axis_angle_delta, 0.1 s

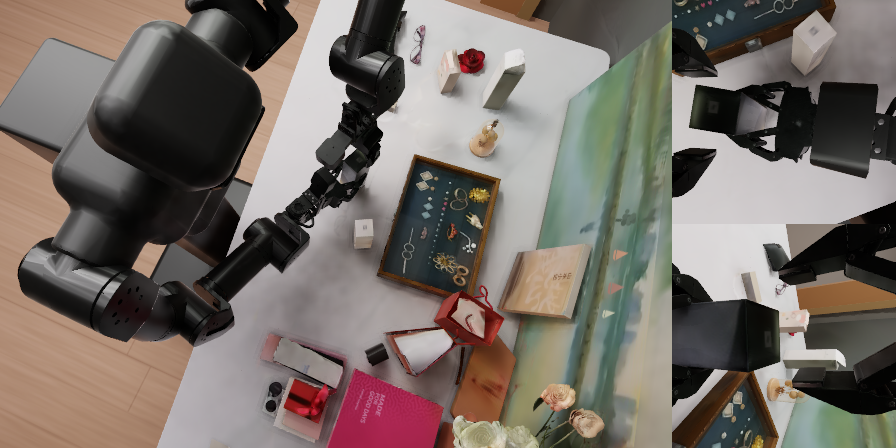R 217 258 108, 39 88 -28, 91 -42 -5, 46. L 216 261 206, 1 -8 -100, -96 28 -3, 67. Camera 341 -170 1198, -10 24 -96, 92 39 0

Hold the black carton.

right position: 0.0 -0.1 -0.1; rotation: -0.29 -0.58 0.76 0.1; gripper: 0.0
left position: -0.6 0.2 0.9; rotation: -0.41 -0.18 0.89 10.0; gripper: 5.5
